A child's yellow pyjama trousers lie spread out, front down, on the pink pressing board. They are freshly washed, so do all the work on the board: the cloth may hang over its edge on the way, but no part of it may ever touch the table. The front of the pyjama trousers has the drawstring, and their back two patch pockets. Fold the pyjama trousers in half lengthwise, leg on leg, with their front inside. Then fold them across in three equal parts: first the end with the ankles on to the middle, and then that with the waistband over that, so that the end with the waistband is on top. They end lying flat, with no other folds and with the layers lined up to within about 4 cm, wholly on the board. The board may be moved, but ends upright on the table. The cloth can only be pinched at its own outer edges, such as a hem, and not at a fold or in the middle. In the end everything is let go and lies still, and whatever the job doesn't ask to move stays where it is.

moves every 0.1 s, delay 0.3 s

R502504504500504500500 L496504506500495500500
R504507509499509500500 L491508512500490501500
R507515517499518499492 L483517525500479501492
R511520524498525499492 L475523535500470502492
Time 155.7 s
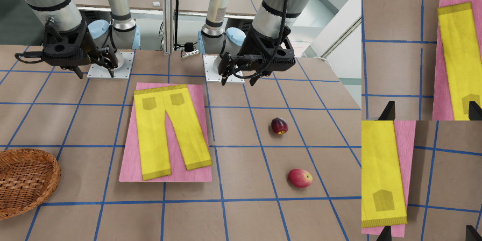C560 R438596342496600509401498486087 L550591336498600501400498495088

R514526531498532499487 L468529545500462503486
R516530536498537499487 L464534551500456503486
R517533539498540498488 L461536556501453503485
R517534540499541498489 L460538558501451503489
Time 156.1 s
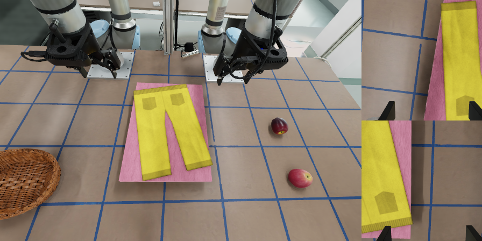C560 R440599346498600509400498498084 L546595341497600501402497480086

R517535541499542498487 L459539559502450504486
R518535541500542498488 L459539559502450504489
R518535541500543498487 L459540559502450504486
R518535541500543498488 L459540560503450504488
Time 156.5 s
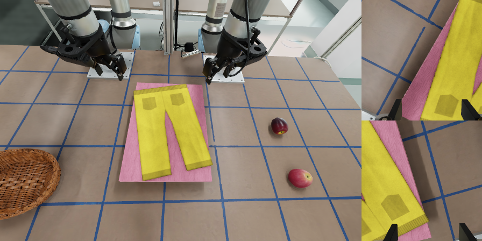C560 R444607354501600507405499530072 L537603354495600500416495445073

R518536541501543497488 L459541560503450504486
R518537541501543497489 L459541560503450504488
R518540541502542497487 L459544560504450505485
R518543542502542497489 L459547560504450505488
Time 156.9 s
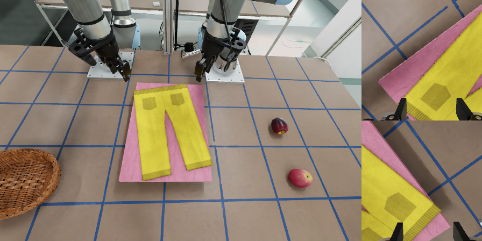C560 R448615364505600506421500562060 L527613368492600499446495416062

R517549540502540497488 L461552557504452505487
R516553538502538497489 L463557554504455505490
R513551529502530498494 L471554542504465504492
R509547522502522498494 L479549531503474503495
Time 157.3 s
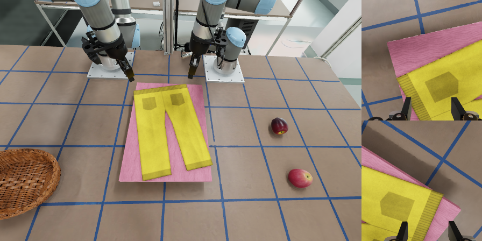C560 R452625374510599505448501585049 L517623382489599498485496401050

R506533513501514499500 L487535520502484502500
R503521508501508499500 L493523512501491501500
R502512504500504499500 L496513506501495500500
R501506502 L498506503
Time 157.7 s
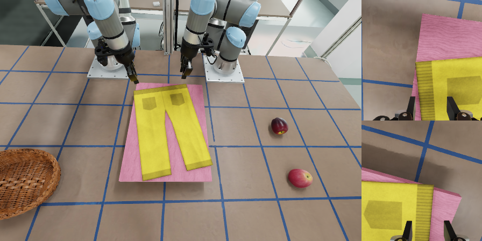C560 R455637382513599504472500596041 L510636393487599497517499401041

R501503501 L499503501
hold
hold
hold
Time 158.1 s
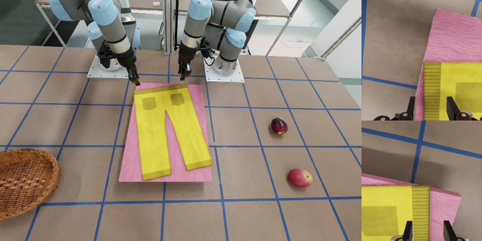C560 R456641383514599503477500597040 L508640395486599497523500403040

hold
hold
R500508499 L500508501
R499517499 L500517501
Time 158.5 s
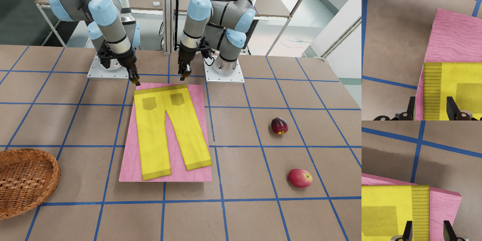C560 R456641383514599503477500597040 L508641395487599497523500403040

R499529499 L500530502
R499539499 L500540502
R499541499 L500541502
R500539500 L500539502
R500529500501499501460 L500528501500500500460
R500519500500499501460 L500519501500500500460
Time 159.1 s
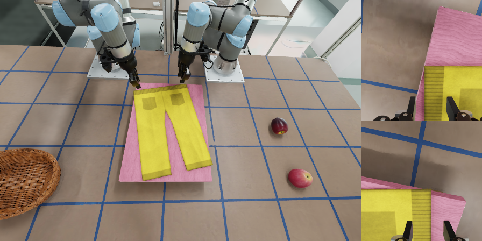C560 R456647383514599503477500597040 L508647396487599497523500403040

R500511500500499501460 L500511501500500500460
R500506501 L500506500
R500503501500500500474 L500503500500500500468
R500502501500500500489 L500501500500500500482
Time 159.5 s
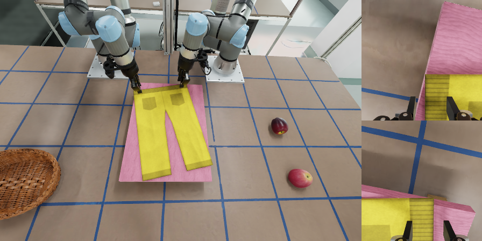C560 R456655383514599503477500597026 L508655396487599497523500403032

R500501500501500500489 L500500500500500500489
R500500500501500500489 L500500500500500500489
L500499500500500500489
hold
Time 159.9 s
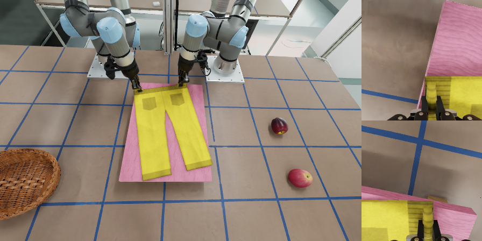C560 R456655383513599503477500597011 L508655396487599497523500403011

hold
hold
hold
hold
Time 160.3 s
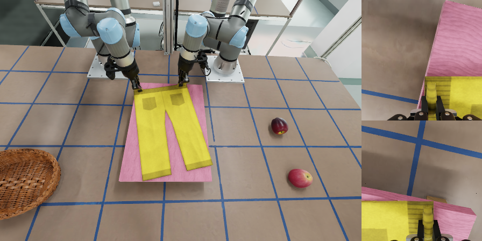C560 R456656383513599504477499597011 L508655396487599497523500403011

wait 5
R502488501 L502489500
R503476503499502500490 L504477499500502500490
R507452505500503500490 L508452498500503500490
R510431507500505500490 L511432497500505500490
R513413508500506500490 L514413496500506500490
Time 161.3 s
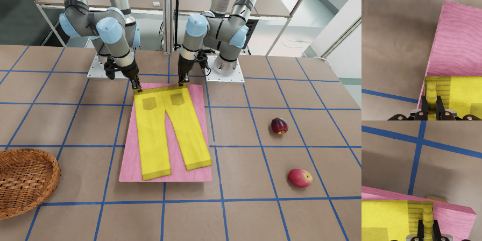C560 R456655383513599504477499597011 L508654396487599497523500403011

R514401510500507500490 L516401496500507500490
R515393511500507500490 L518393496500508500490
R516389512500508500490 L519389496500508500490
R516387512500508500490 L519388497500508500490
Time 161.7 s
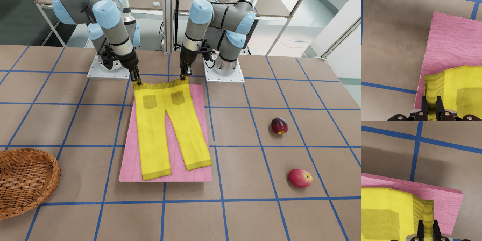C560 R458637384514599503481500598011 L511637395487599498519500402011

R516387512500508500490 L519387497500508500490
R515387511500507500490 L519387497500507500490
R515387510500507500490 L518387496500507500490
R514387509500507500490 L517387496500507501490
